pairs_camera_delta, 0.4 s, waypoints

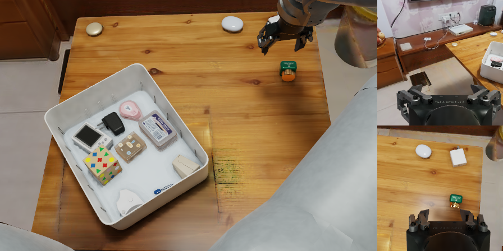R 203 -167 917, 4 23 97, 99 -12 -1, 66. L -608 34 746, 39 -38 84, 90 35 -26, 102. Camera 863, -7 -50 -86

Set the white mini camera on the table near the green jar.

R: position x=-144 y=+60 z=-19 rotation rx=-0.9 ry=-9.1 rz=-14.9 grip=+1
